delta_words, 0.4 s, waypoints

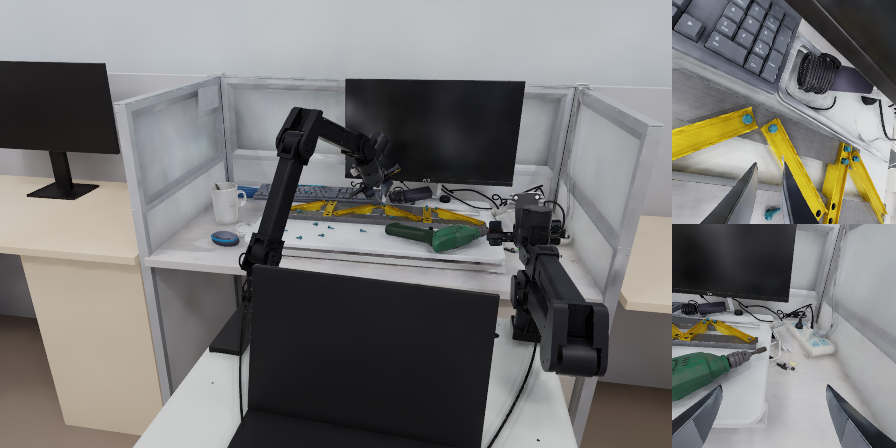R 459 482 1133, 21 11 97, 98 -11 -19, 88. L 144 525 1462, 31 79 52, 85 -48 21, 21. Camera 593, 0 39 92, 100 -1 0

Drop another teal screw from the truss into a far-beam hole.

R right 0 L right 11 up 2 near 26 tipnear 18 ccw 19 tipright 11 open 1
